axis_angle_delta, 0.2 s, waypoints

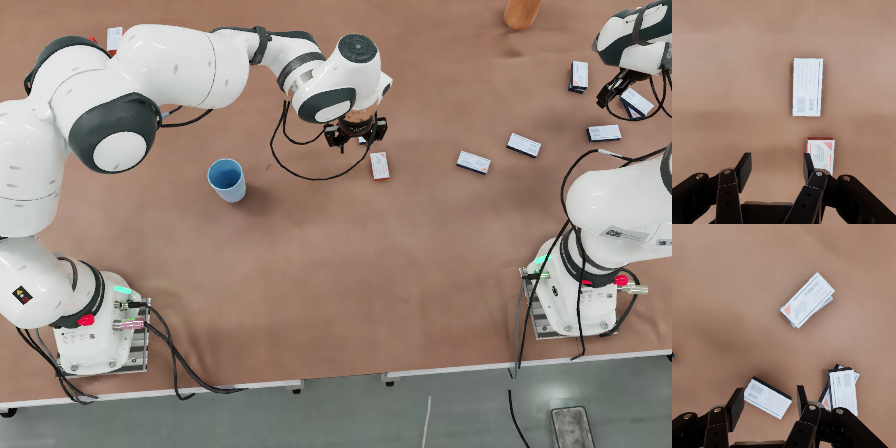R 384 -689 100, 1 -1 -100, 54 -84 1, 58. L 316 -74 70, -1 -1 -100, 5 -100 1, 59. Camera -277 4 1184, 34 -2 -94, -8 -100 -1

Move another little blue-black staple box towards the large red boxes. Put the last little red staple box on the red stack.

right position: 2.5 -8.2 -3.6; rotation: 0.06 0.14 0.99 5.5; gripper: 5.8
left position: -2.1 -4.9 -2.7; rotation: 0.45 -0.87 -0.22 0.8; gripper: 5.8
